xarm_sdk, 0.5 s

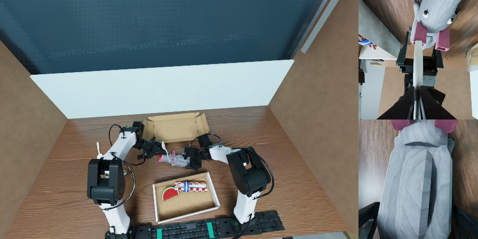R 335 -52 30, 13 65 -75, 98 -19 1, 75. L 339 72 155, -9 -80 -60, 100 -7 -7, 7. Camera -45 9 872, 65 -4 -76, -8 -100 -2
right.set_servo_cartesian([334.8, -51.6, 29.7, 179.5, -41.1, 79.4])
right.set_gripper_position(693)
left.set_servo_cartesian([339.3, 71.6, 155.0, -173.5, 52.9, 91.4])
left.set_gripper_position(68)

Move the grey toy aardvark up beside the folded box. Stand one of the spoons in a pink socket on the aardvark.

right.set_servo_cartesian([318.6, -55.8, -1.4, 184.8, -39.8, 76.0])
right.set_gripper_position(314)
left.set_gripper_position(0)
